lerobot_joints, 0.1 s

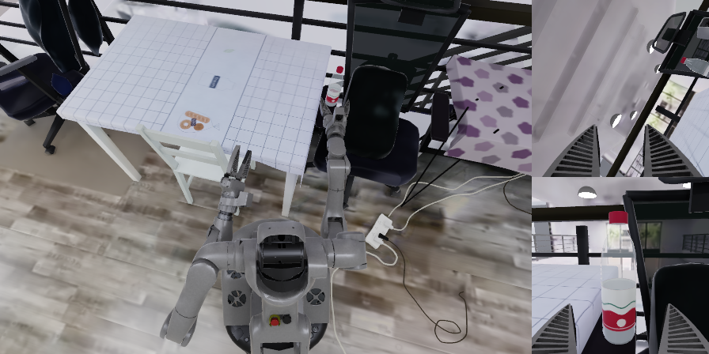R joints -32 -2 3 -122 3 -57 -7, 755 -298 38, 98 -14 -12, -14 -99 0, 114. L joints 103 26 1 -161 49 3 11, 405 125 148, 87 -28 40, 20 -55 -81, 59. Camera -194 39 1053, 47 0 -88, -2 -100 -1
{"right_j1.pos": -32.3, "right_j2.pos": -1.9, "right_j3.pos": 2.8, "right_j4.pos": -121.8, "right_j5.pos": 2.7, "right_j6.pos": -56.6, "right_j7.pos": -7.2, "right_grip.pos": 95, "left_j1.pos": 102.9, "left_j2.pos": 25.8, "left_j3.pos": 0.7, "left_j4.pos": -161.2, "left_j5.pos": 49.2, "left_j6.pos": 2.6, "left_j7.pos": 11.1, "left_grip.pos": 49}

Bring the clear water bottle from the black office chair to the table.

{"right_j1.pos": -26.7, "right_j2.pos": -2.5, "right_j3.pos": 2.8, "right_j4.pos": -112.4, "right_j5.pos": 2.7, "right_j6.pos": -53.0, "right_j7.pos": -6.8, "right_grip.pos": 86, "left_j1.pos": 102.9, "left_j2.pos": 25.8, "left_j3.pos": 0.7, "left_j4.pos": -161.2, "left_j5.pos": 49.2, "left_j6.pos": 2.6, "left_j7.pos": 11.1, "left_grip.pos": 49}
